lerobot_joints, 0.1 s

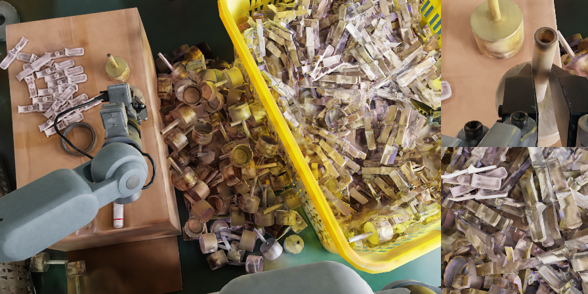R joints -133 28 104 114 63 -34 -34, 421 -448 192, 75 32 -57, 40 -92 2, 101. L joints -38 -30 87 -124 -117 2 -58, 554 197 126, 78 -2 -62, -2 -100 0, 10. Camera 108 60 1105, 27 -5 -96, -18 -98 0
{"right_j1.pos": -132.6, "right_j2.pos": 28.4, "right_j3.pos": 104.0, "right_j4.pos": 114.0, "right_j5.pos": 62.6, "right_j6.pos": -33.9, "right_j7.pos": -33.9, "right_grip.pos": 100, "left_j1.pos": -38.3, "left_j2.pos": -29.7, "left_j3.pos": 87.0, "left_j4.pos": -123.9, "left_j5.pos": -117.1, "left_j6.pos": 2.4, "left_j7.pos": -57.8, "left_grip.pos": 10}

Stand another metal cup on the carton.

{"right_j1.pos": -132.6, "right_j2.pos": 28.4, "right_j3.pos": 104.0, "right_j4.pos": 114.0, "right_j5.pos": 62.6, "right_j6.pos": -33.9, "right_j7.pos": -33.9, "right_grip.pos": 100, "left_j1.pos": -38.2, "left_j2.pos": -27.3, "left_j3.pos": 87.7, "left_j4.pos": -123.9, "left_j5.pos": -116.6, "left_j6.pos": 0.9, "left_j7.pos": -59.2, "left_grip.pos": 0}
